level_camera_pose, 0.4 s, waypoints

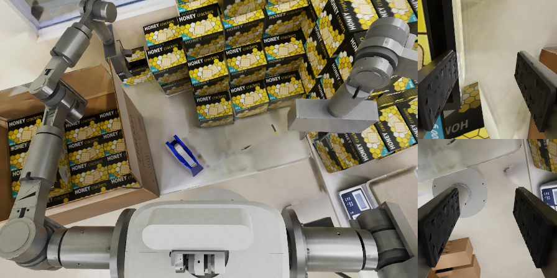R 235 720 227, 0 100 0, 100 0 -6, 41. L -395 1020 620, 10 99 -12, 26 -14 -95, 45. Camera 1179, -5 95 29, 100 5 0
R559680307500600500600500494041 L401755405510599488526486405045

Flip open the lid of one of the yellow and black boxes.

R558679307500600500600500494040 L401755405509599489527487404046
